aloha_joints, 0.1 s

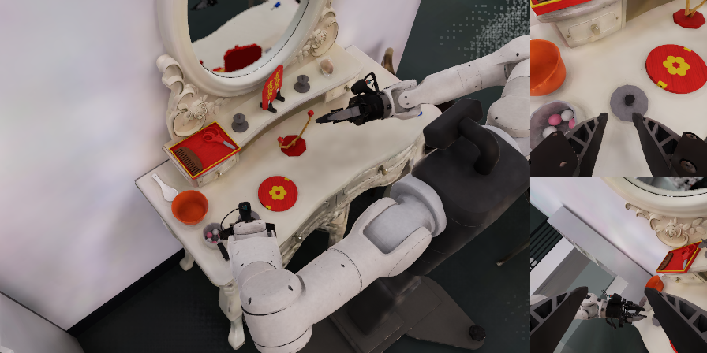R joints -13 -21 -17 -121 121 -7 30, 358 6 410, 32 94 9, 59 -12 -80, 74. L joints 91 17 -49 -122 -80 9 1, 340 313 192, 50 -30 -81, -51 -86 0, 33. Camera -124 614 1357, 41 -33 -85, -63 -77 0
[1.591, 0.290, -0.853, -2.132, -1.400, 0.162, 0.013, 0.40, -0.230, -0.367, -0.304, -2.111, 2.107, -0.114, 0.525, 0.90]

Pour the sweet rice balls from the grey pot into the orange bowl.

[1.517, 0.343, -0.642, -2.132, -1.393, -0.055, 0.031, 0.41, -0.230, -0.367, -0.304, -2.111, 2.107, -0.114, 0.525, 0.91]
